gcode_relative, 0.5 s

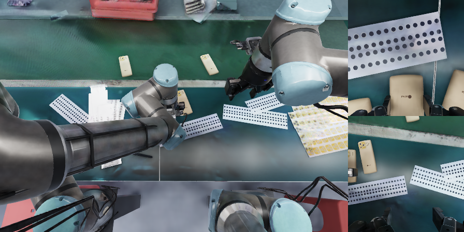R 368 -220 255, 0 0 -100, 13 -99 0, 67. L 403 28 13, 0 0 -100, -12 99 0, 54. Camera 75 1 766, 39 0 -92, 1 -100 0

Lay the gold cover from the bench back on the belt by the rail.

T1 G91 G1 X0.0 Y0.0 Z0.0 A0.0 B0.0 C0.0 S67.6
T2 G91 G1 X0.1 Y0.2 Z57.2 A0.0 B0.0 C0.0 S14.0
